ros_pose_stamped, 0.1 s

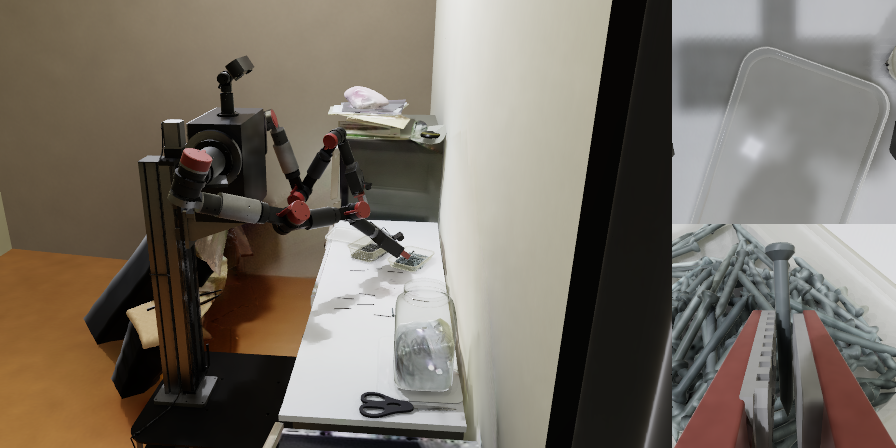R 563 149 46, 69 37 -62, 45 -89 -4, 5. L 401 412 139, 33 1 -94, 2 -100 0, 70. Camera 517 -1775 859, -10 93 -34, 99 10 0
right_pose: {position: {x: 0.5628, y: 0.1492, z: 0.0463}, orientation: {x: -0.879, y: -0.201, z: -0.417, w: 0.118}}
right_gripper: {position: 0.0053}
left_pose: {position: {x: 0.4014, y: 0.4121, z: 0.1391}, orientation: {x: -0.986, y: -0.008, z: -0.169, w: 0.004}}
left_gripper: {position: 0.0700}

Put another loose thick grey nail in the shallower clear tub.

right_pose: {position: {x: 0.5646, y: 0.1475, z: 0.0463}, orientation: {x: -0.879, y: -0.198, z: -0.418, w: 0.118}}
right_gripper: {position: 0.0000}
left_pose: {position: {x: 0.4015, y: 0.4120, z: 0.1390}, orientation: {x: -0.986, y: -0.008, z: -0.169, w: 0.003}}
